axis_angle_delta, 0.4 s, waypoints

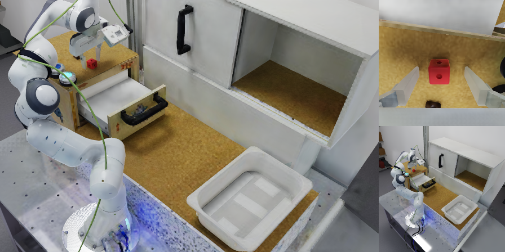R 462 -295 250, 11 -1 -99, -13 99 -2, 78. Camera -811 564 1182, 48 -59 -65, -75 -66 6

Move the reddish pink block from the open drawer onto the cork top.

position: -0.7 -0.1 6.4; rotation: 0.84 0.45 0.30 0.8; gripper: 8.0
